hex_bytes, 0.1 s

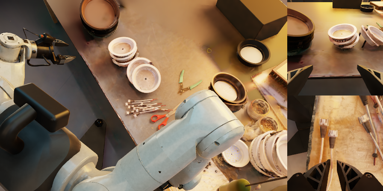R 116 995 134, -5 100 5, 77 1 64, 11. L -346 851 675, 72 57 40, 49 -1 -87, 80. Camera 1019, 0 89 46, 100 0 0

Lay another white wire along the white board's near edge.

80388E7B18067F4745DD6800800800800800800000
